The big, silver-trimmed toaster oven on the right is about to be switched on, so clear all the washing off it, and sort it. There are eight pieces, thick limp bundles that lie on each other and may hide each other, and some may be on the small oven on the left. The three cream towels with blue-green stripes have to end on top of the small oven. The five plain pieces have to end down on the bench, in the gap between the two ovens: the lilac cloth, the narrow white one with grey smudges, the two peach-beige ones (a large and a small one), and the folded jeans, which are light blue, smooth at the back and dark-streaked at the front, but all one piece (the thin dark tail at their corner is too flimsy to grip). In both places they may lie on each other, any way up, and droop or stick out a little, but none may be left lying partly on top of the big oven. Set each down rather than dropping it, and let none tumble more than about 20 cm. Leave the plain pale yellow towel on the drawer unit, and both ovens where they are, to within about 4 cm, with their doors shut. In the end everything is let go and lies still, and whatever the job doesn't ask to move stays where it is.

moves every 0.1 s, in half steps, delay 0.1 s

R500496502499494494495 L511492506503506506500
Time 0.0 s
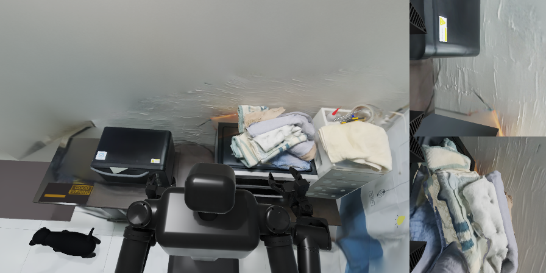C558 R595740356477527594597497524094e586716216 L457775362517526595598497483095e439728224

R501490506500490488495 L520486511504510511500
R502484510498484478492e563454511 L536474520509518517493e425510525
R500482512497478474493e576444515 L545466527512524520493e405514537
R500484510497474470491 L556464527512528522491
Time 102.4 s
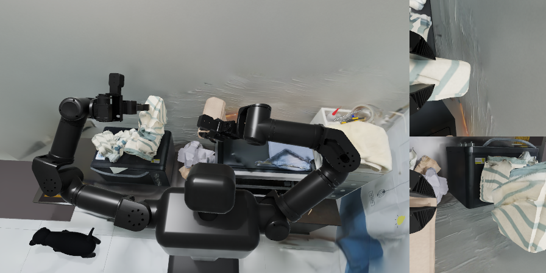C558 R500710383445574539519465592011e607648329 L436695408533572561594475478033e383687317

R439530490498482500490 L426508507498484500490
R443540490500482498490 L426508507496484501490
R445546489498484498490 L426508509496484501490
R458554491497490496490 L436520505498488500490
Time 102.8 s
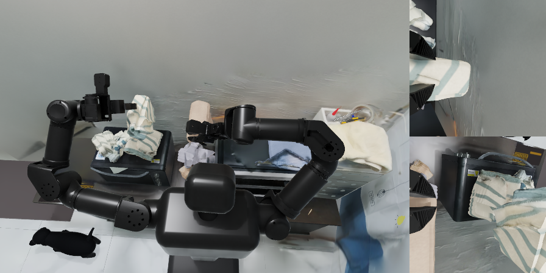C558 R489716382442575533507465593011e600649336 L423696409527573563596476488033e382689314

R475566496497494496490 L438532505498488500490
R479568498497496496490 L444538504498490500490
R489572496497498494490 L456546502
R495572495497500494490 L463552498
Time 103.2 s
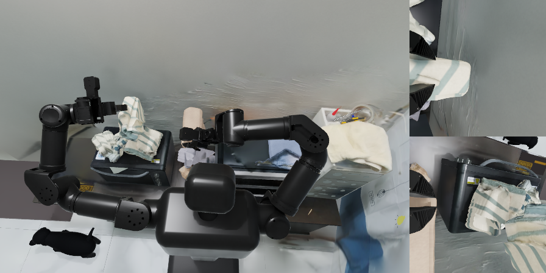C558 R483728380443577529502466594011e593652342 L411702411522573564597476495033e381691311

R499574496497502494490 L467556498498498500490
R501576496497502494490 L467554498
R502576498497502494490 L463558498
R504574497497502494490 L463558498494498501490
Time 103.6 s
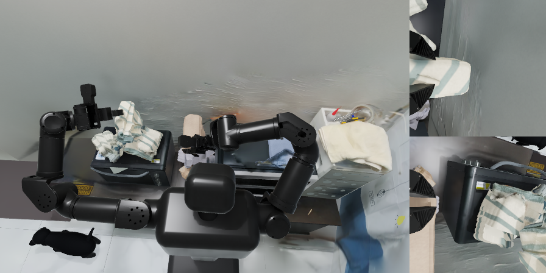C558 R483745380447580529501467594011e588658349 L402713411521573565597475496033e379693305

R502574498497504496490e485544531 L457554497494498501490
R502574498497504496490e485550531 L453550496494498501490
R503576495497502494490 L450554495492498501490
R506574497497504494490 L457554495494498501490
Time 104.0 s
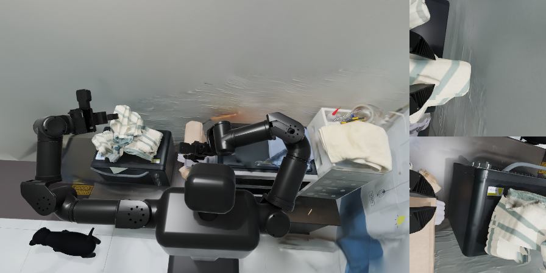C558 R483758379449581529501467595011e585665354 L395720412520574564597476498033e379695303

R506574499497504494490 L457552495
R506574499497504494490 L459550495494498501490
R508574499499506494490e488558522 L462554494494500499490
R512574498499506494490e494566521 L460558495
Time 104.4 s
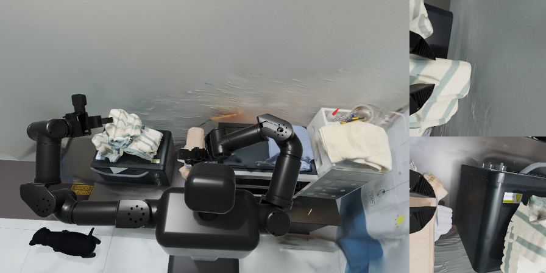C558 R484773379453583530502468595011e581673358 L386728412519575564597476499033e378696301

R507552495497504496490 L470550493
R506542497498504498490 L478546492
R510544500500506498490 L479544496
R516552497497508496490 L485532495496500501523
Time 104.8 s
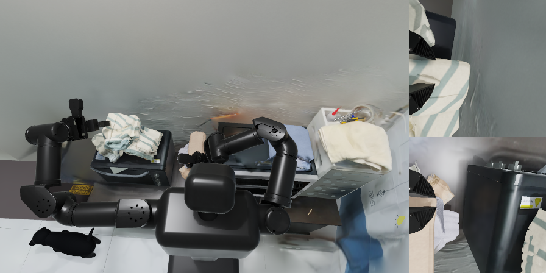C558 R486784379457585531505468595011e579684361 L379737412520575563597475499032e378697299

R513550496497506496490e503552508 L493516495496498501523
R520554498499508494490e505558507 L499508496498500500520
R525558502499510494490 L500508498498500500509
R525556502499508494490 L500508498
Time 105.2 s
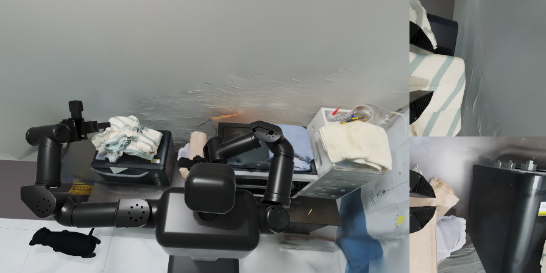C558 R487792378459585532508468595010e579691362 L378738412519576563597476499052e378697299

R527556501499508492491 L499508496
R524536510499506494540 L499486492
R511514504500502498540e514530498 L498466488
R505504503500502500539e516528497 L496442491
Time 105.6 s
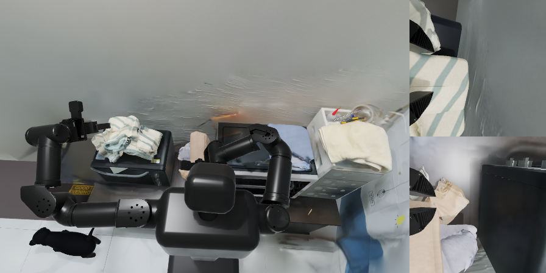C558 R490800378463587533509468594033e579697362 L378737410519577561597476500054e378696299

R502502500498504500522 L494436489504498499500
R503502504500502500510 L494430489508494499500
R503502504 L494434491508494499500
L494444491508494499500
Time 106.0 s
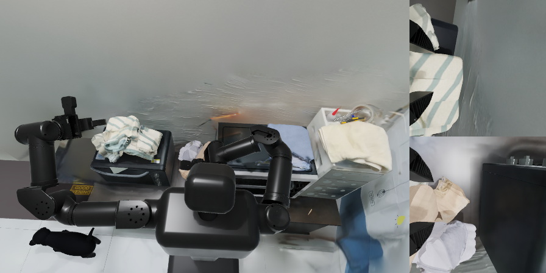C558 R490800378463587533510468594054e580699362 L377726407518575563597476502054e378695300

Re510520498 L497466496506496499500
Re512524498 L497474496504498497500
L497472494504496497500
L497468496506496499500
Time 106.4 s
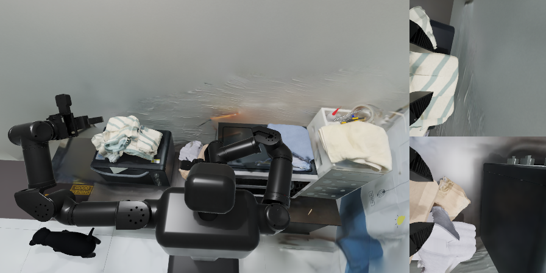C558 R490800378463587533511469594054e581701362 L377719406517573566597474504054e378695299

L497476496
L497480496502498500500
L500482498502496500500
Re508518497 L500484498
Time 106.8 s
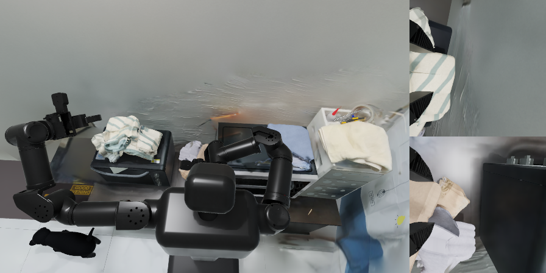C558 R490800378463587533511469594054e581702362 L376715405516572568596474505054e378694299

Re509520496 L498484498504498499500
L498484498e500494490
L498486498
L500496500
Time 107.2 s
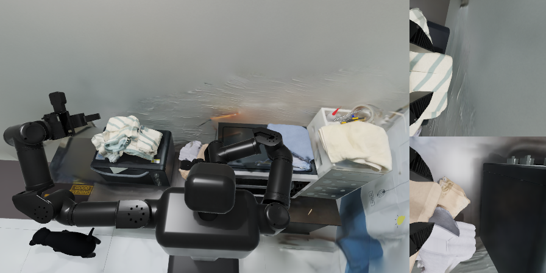C558 R490800378463587533511469594054e582704362 L376712405515570569596473506054e378694299

hold
hold
hold
hold
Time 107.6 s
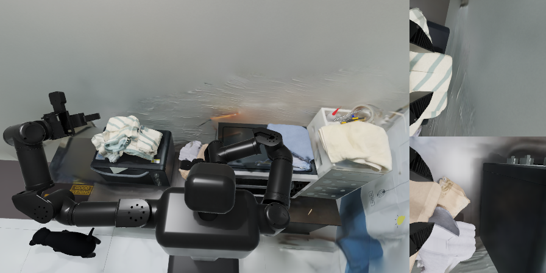C558 R490800378463587533511469594054e582704361 L376712405515571569596473506054e378694299

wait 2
R505478493
R510458486
R510438490
R510432490
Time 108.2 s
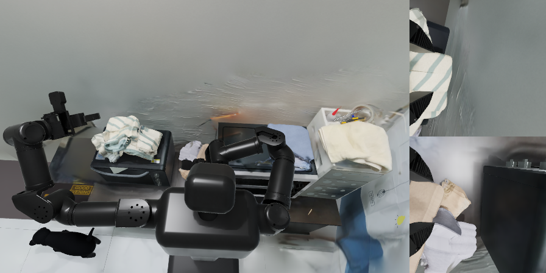C558 R492794376463587532511470595054e585700361 L376712405515571569596473506054e378694299

R505416495
R502402498
R513390504
R525386504504500499500
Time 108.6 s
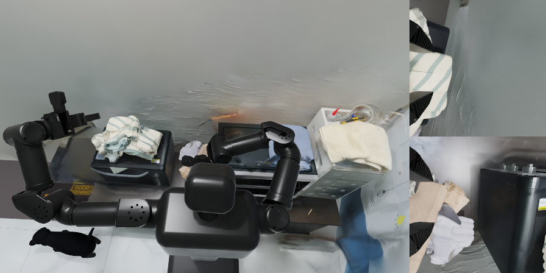C558 R494778374463587532511470595054e588690360 L376712405515571569596473506054e378694299

R541398501504500497500
R547410500503498495500
R552432497
R550442497504500497500
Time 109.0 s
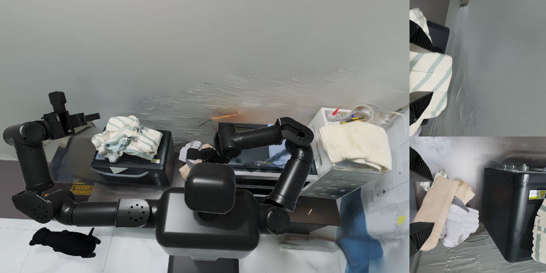C558 R503759373465588532510469595054e597678354 L376712405515571569596473506054e378694299

R558460494
R560466493504500497500
R568478492503500495500
R568484492
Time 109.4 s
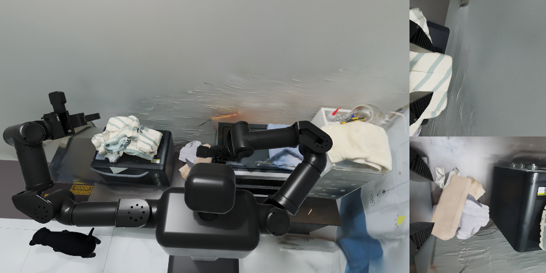C558 R515752372468589533509468594054e608674347 L376712405515571569596473506054e378694299

R570492492502500498500
R569496490501500496500
R569498490
R568498492504500497500
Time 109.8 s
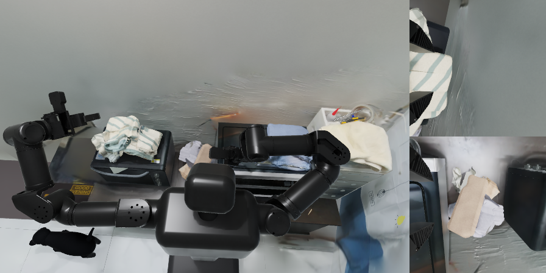C558 R530751370470589534508467594054e620676337 L376712405515571569596473506054e378694299

R569498490
R569498488501500496500
R569496488e548514425
R567494490501500496500e546518417
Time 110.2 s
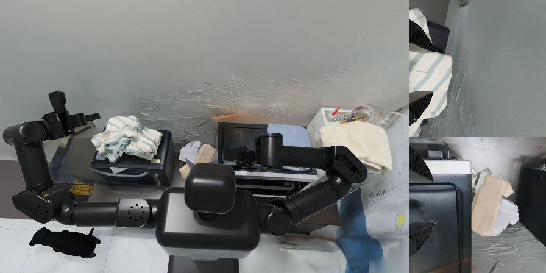C558 R545750369472589535508466594054e632681323 L376712405515571569596473506054e378694299

R569494488
R569494488
R567494486502500498500
R566494484
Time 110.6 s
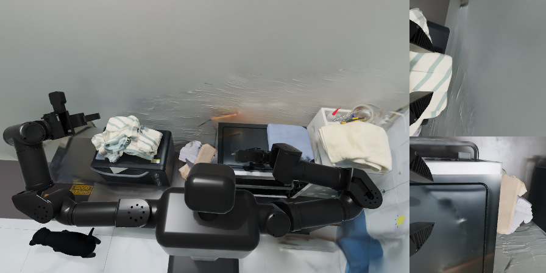C558 R560748367474590536507465593054e640688304 L376712405515571569596473506054e378694299

R564494485499500496500
R567494486
R565494487500500498496
R569492488
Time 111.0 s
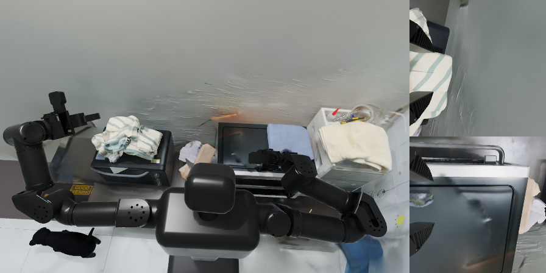C558 R574746365477590536505464593054e643699284 L376712405515571569596473506054e378694299

R567488490500502498500
R570486494
R570484492499502496500
R572484493
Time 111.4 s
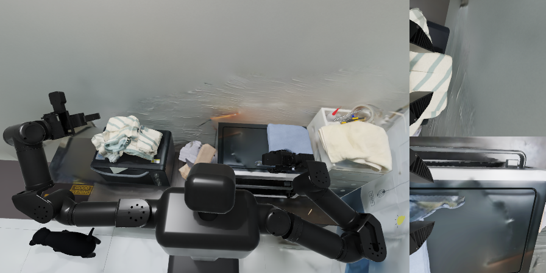C558 R588743362479591536505464593051e640705268 L376712405515571569596473506054e378694299

R570484494502500498500
R572484493502502498500
R572484493502502498500
R570484494501502496500
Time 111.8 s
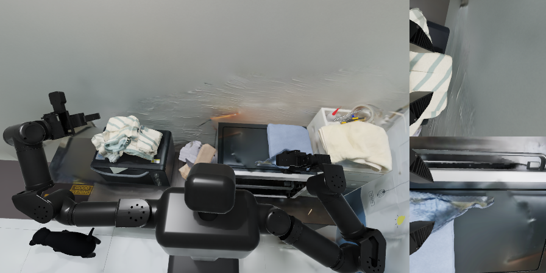C558 R604740360481591536504464593051e636708258 L376712405515571569596473506054e378694299

R544490496
R534490498
R538490495
R542490497502500500500
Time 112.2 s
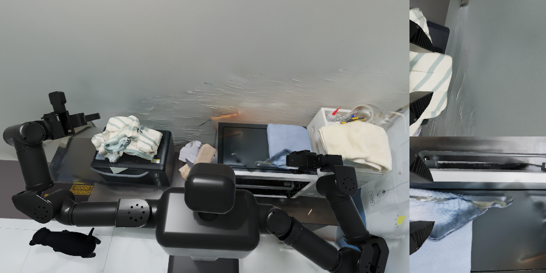C558 R613738359483591536504464593051e635709255 L376712405515571569596473506054e378694299

R528494499
R522494498
R520494498502500498500
R520492498e499486492
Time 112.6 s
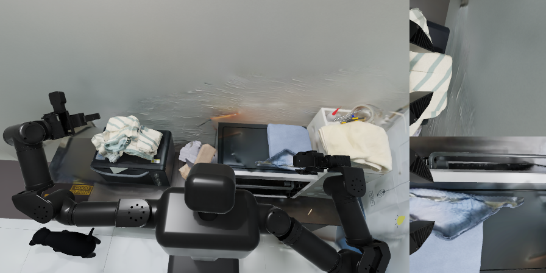C558 R618737359483591537503463593051e634709254 L376712405515571569596473506054e378694299

R514494500e499482494
R514498500
R512498500
R512496500
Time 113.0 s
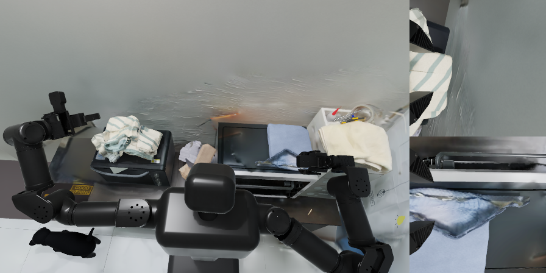C558 R621736359484591537503463593051e634707253 L376712405515571569596473506054e378694299

R512496498
R508498499
Re499488496
Re500488498
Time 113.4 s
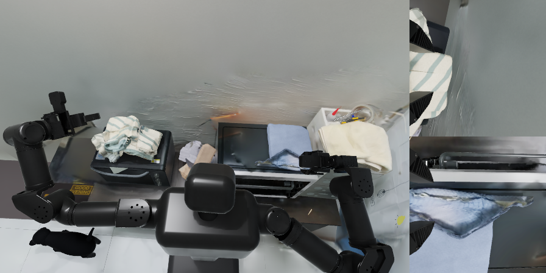C558 R623735358483591538503462593051e634706253 L376712405515571569596473506054e378694299

hold
hold
hold
R498518511
R493536519500502498500
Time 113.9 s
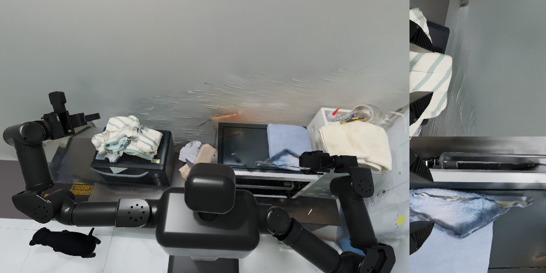C558 R623736359484591538503462592051e634705253 L376712405515571569596473506054e378694299

R490554522
R484562525
R487558521
R489548516
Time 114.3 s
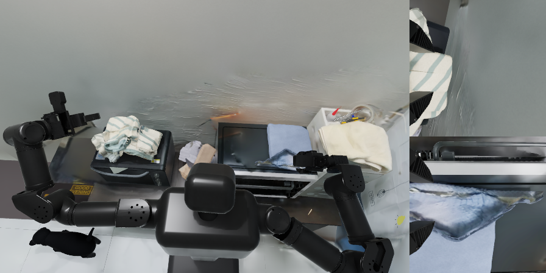C558 R622746364485591538504462592051e635705255 L376712405515571569596473506054e378694299

R490540514
R492536512
R494532509
R494530509
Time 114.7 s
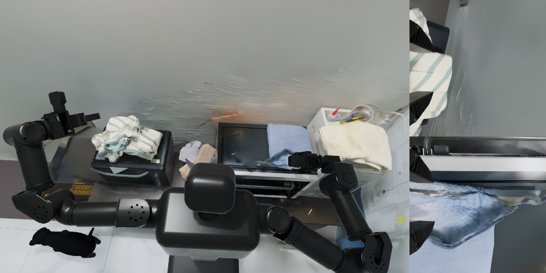C558 R620753367485591538504462592051e636704257 L376712405515571569596473506054e378694299

R495518505500500500460
R498506500500500500460
R497506496498500500460
R498504498498500500460
